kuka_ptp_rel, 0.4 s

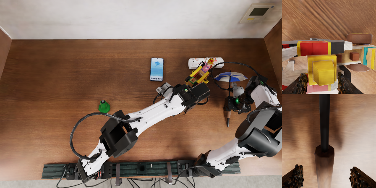R joints -36 107 70 -52 0 -29, 274 -448 38, 2 -3 -100, -12 -99 3, 49. L joints -61 127 115 -68 -18 -101, 283 -133 118, 35 2 -94, 63 -74 22, 36. Camera 14 29 860, 39 -2 -92, -2 -100 1

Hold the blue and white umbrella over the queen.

R: PTP_REL {A1 0.04, A2 -0.14, A3 -0.15, A4 0.04, A5 -0.01, A6 0.04}
R: GRIP(47.4)
L: PTP_REL {A1 -0.01, A2 -0.14, A3 -0.47, A4 0.33, A5 -0.01, A6 -0.02}
L: GRIP(35.2)
